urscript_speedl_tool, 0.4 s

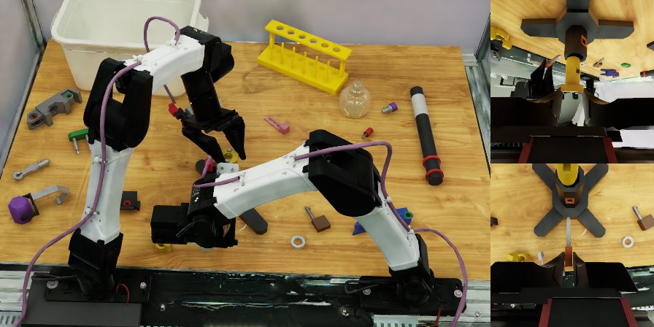R -50 1142 783, 9 70 71, 99 -2 -11, 14. L -30 1053 902, 27 87 -41, 78 5 62, 40. Camera 1199, 0 77 64, 100 0 0

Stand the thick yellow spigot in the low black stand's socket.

speedl(in_tool([0.000, 0.000, 0.000, 0.00, 0.00, 0.00]), a=5) # right
rq_move(255) # right
speedl(in_tool([0.005, 0.000, 0.009, 0.00, 0.00, 0.00]), a=5) # left
rq_move(255) # left
